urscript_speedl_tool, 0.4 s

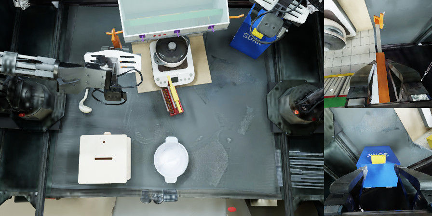R 313 657 390, -4 100 -4, -86 -1 51, 55. L -130 676 316, 0 78 63, -100 -2 2, 17. Camera 870, 0 98 20, 100 0 0

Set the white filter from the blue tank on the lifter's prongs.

speedl(in_tool([0.000, 0.000, 0.000, 0.00, 0.00, 0.00]), a=5) # right
rq_move(33) # right
speedl(in_tool([0.002, 0.001, 0.010, -0.02, 0.00, -0.02]), a=5) # left
rq_move(255) # left
